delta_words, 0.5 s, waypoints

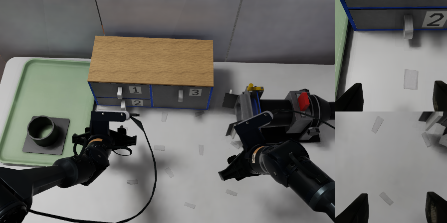R 179 782 256, -15 94 30, 90 0 43, 49. L -160 860 372, 3 71 70, 100 0 -4, 59. Camera 956, 0 90 45, 100 0 0

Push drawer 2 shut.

done
